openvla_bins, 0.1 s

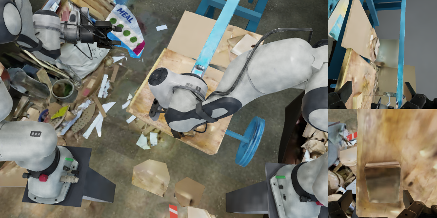R 91 72 1069, 32 48 82, 30 -87 39, 88. L -180 -310 1099, 98 2 19, 18 -39 -90, 88. Camera 1057, 1 -38 -92

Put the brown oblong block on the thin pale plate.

128 128 128 128 128 128 255 128 128 128 128 128 128 254
